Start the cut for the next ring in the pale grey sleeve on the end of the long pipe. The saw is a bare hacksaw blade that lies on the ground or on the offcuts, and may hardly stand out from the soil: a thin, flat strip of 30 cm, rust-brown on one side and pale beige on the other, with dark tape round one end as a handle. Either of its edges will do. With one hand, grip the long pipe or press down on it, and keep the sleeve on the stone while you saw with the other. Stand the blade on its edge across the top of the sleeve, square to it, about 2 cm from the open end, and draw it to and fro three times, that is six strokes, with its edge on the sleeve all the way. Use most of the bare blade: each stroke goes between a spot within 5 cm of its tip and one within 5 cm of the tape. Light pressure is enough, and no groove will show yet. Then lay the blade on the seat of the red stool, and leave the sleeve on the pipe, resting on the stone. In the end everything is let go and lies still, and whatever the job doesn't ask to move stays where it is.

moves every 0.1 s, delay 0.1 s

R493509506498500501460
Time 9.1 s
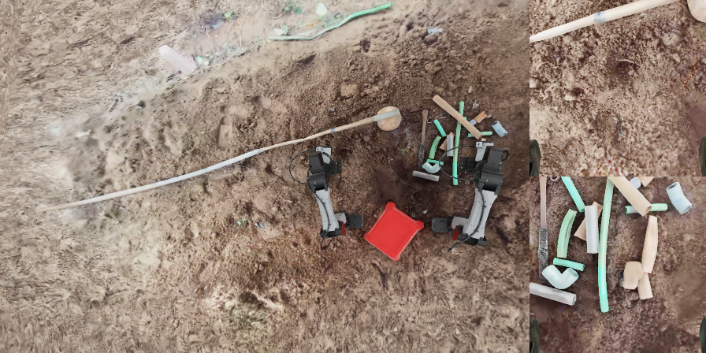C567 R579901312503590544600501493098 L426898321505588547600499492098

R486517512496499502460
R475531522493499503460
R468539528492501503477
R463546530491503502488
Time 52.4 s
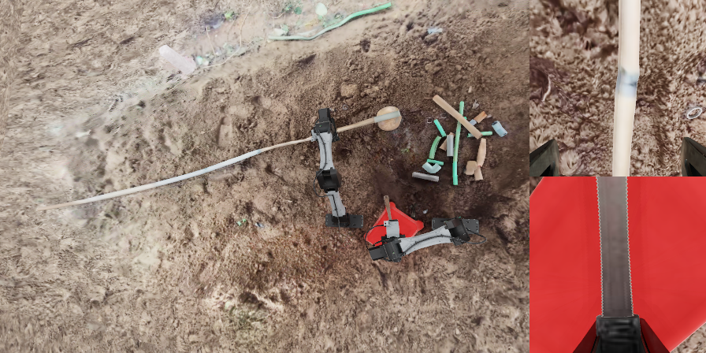C567 R494928231500598522600498509020 L425945370501598519479482596076

R501495503504501503490 L496469501508502501500
R501495503504501503490 L496469500508502501500
R501495502504501503490 L496470500508502501500
R501495503504500503490 L496470499507502501500
R501495502504500503490 L496470500507502501500
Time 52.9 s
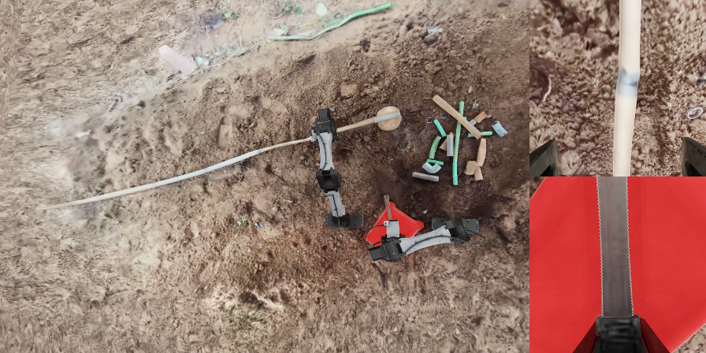C567 R494928231499597523600499509020 L425945370501598518479482596076

R501495502504500503490 L496470500507502501500
R501495502503500503490 L496469501508502501500
R501495502503500503490 L496469502508502501500
R501495502503500503490 L496469501508502501500
R501494502503500503490 L496469501508502501500
R501494502503500503490 L496469501508502501500
R501494502503500503490 L496470500508502501500
R501494502503500503490 L496470500507502501500
R501494502503500503490 L496470500507501501500
R501494502503501502490 L496469501508501501500
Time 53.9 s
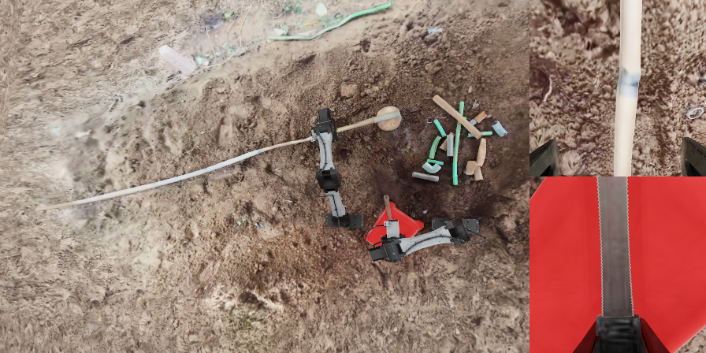C567 R494929231499597523600499509020 L425945370501598518479482596076

R501495502502501502490 L496469502508501501500
R500495502 L496469501508502500500
R500495501 L496469501508502500500
R501496501 L496469501508501501500
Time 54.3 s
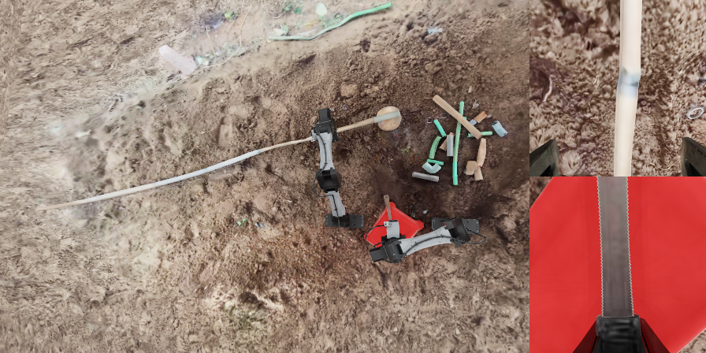C567 R494928232498597525600500509020 L425945370501598518479482596076

R501496501 L496469501508501501500
R501496501 L496469500508501501500
R502496501 L496469500507501501500
R502499501 L496469500507501501500
R502502501 L496469501508501500500
R501503501 L496469503508501500500
R501503501 L496469502508501501500
R501503500 L495469502508501501500
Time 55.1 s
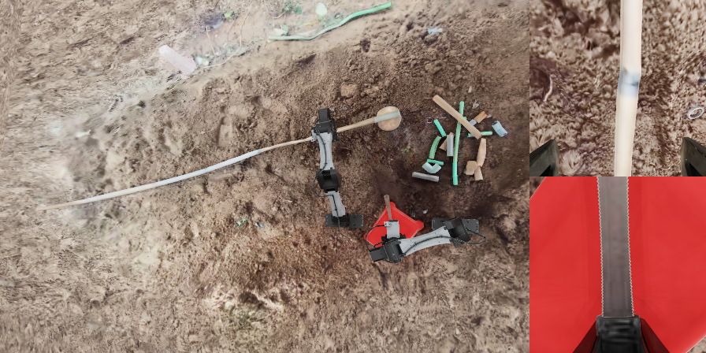C567 R494931232499597526600499509020 L425945370501598518479483596076

R501503501 L495469502508501501500
R501502501 L496469502508501501500
R501503501 L496469503508501501500
R501502501 L496469502508501501500
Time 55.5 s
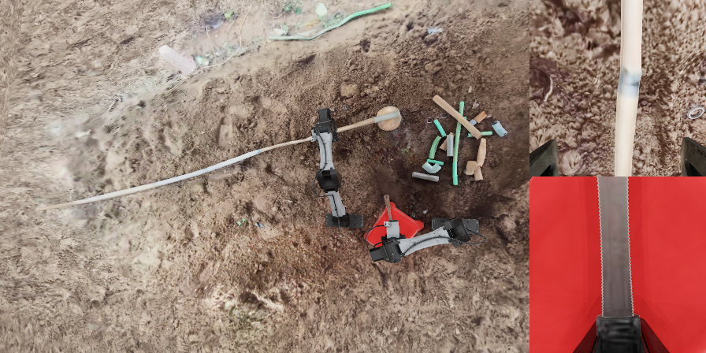C567 R494933232499597526600498509020 L425945370501598518479483596076

R501502501 L496469503509501500500
R501505501 L496469503509501500500
R500500500 L496469501508501501500
L496469501508501501500
